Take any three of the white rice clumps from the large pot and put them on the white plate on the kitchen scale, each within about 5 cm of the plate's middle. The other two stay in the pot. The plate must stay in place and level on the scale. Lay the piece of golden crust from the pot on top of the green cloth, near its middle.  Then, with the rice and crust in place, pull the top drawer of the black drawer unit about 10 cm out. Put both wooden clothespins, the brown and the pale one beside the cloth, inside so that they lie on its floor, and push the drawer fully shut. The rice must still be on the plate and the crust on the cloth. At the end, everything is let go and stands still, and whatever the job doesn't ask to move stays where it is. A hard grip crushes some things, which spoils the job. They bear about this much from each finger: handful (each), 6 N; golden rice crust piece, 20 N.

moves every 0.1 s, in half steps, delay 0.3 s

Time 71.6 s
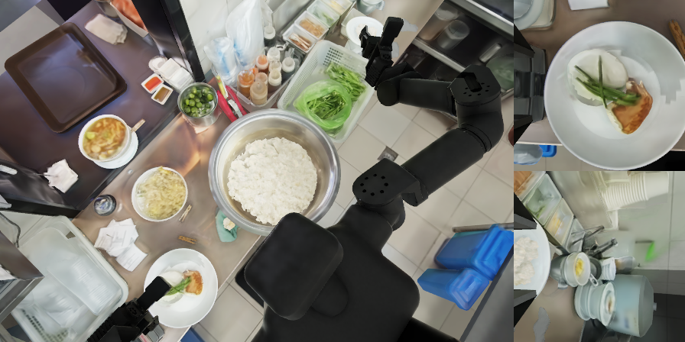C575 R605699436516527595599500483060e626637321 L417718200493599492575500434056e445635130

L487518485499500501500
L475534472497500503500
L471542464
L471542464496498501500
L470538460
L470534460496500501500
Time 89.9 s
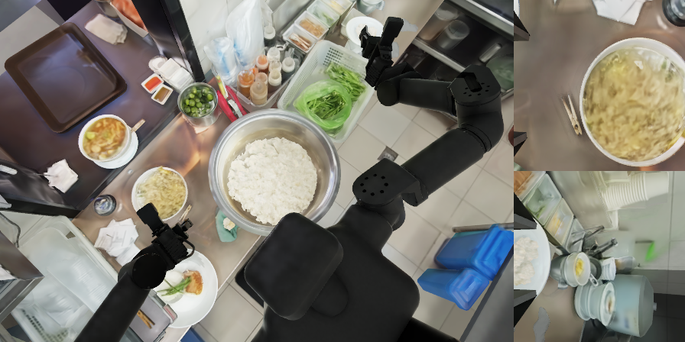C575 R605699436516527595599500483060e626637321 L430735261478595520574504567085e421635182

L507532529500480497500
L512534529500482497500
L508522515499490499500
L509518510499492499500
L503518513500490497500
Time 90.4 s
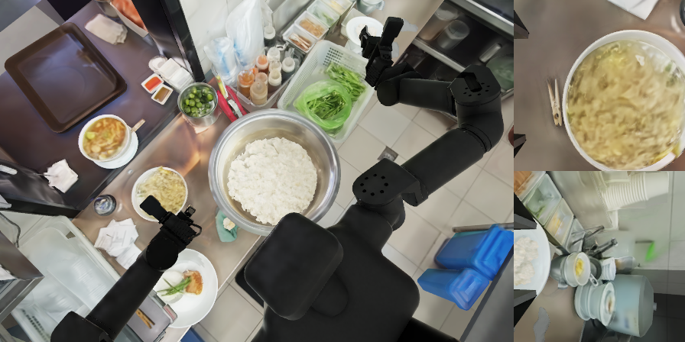C575 R605699436516527595599500483060e626637321 L432742270476596516561502579087e421641192

L506520513500490497500
L504516510500492500500
L505514509499494499500
L505514509499494499500
L504512510500492500500
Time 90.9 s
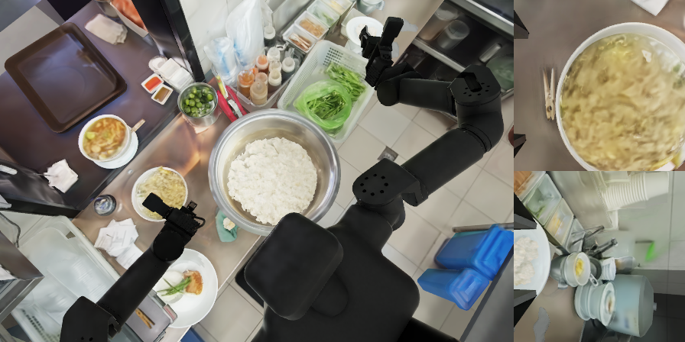C575 R605699436516527595599500483060e626637321 L433746273476596515555501584087e421646197

L505514509500492500500
L504510504
L503504500
hold
hold
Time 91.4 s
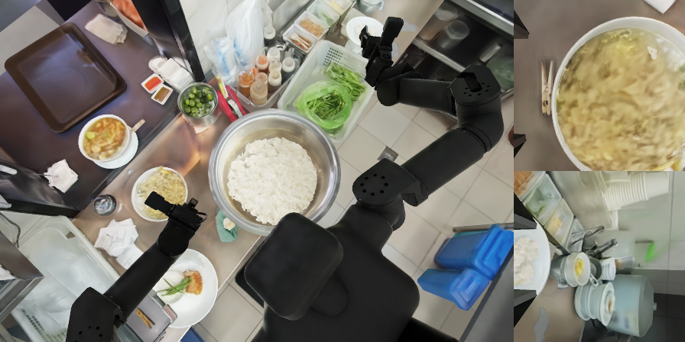C575 R605699436516527595599500483060e626637321 L434749275476596514550500587087e422648200

hold
L493524504
L487548506500502500500
L486560502
L487562501497502500500
L489552502
L493544501
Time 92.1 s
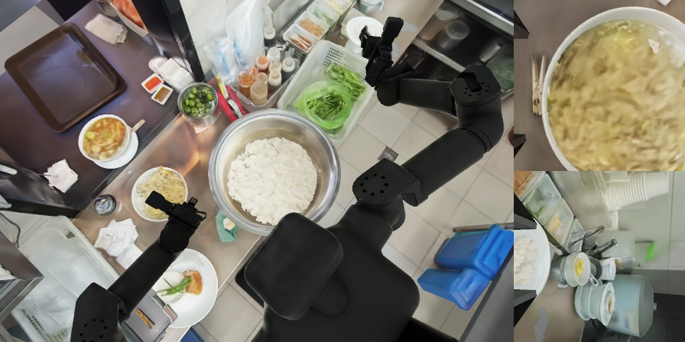C575 R605699436516527595599500483060e626637321 L431755277476596514550500587087e423651202

L497524497499502499494
L502510496499502499494
L499504499500500500488
L497502497500500500488
L499502499500500500488
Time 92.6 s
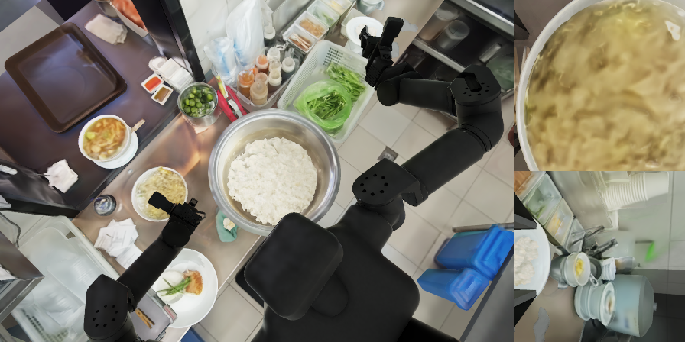C575 R605699436516527595599500483060e626637321 L430763277477596514551500586083e424656205

L499502499500500500488
L499502499500500500494
L499502499500500500494
L508464491500500500494
L518428484500500500504
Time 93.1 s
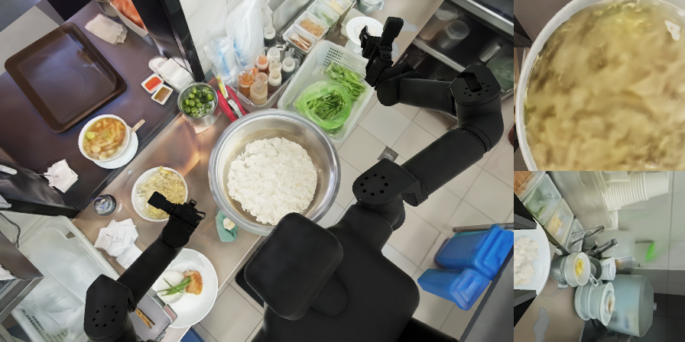C575 R605699436516527595599500483060e626637321 L430763277477596514551500586075e423655204

L517406483501510501500
L511402479501520501500
L505404469501528501500
L501406465503532500500
L497444479503516500500
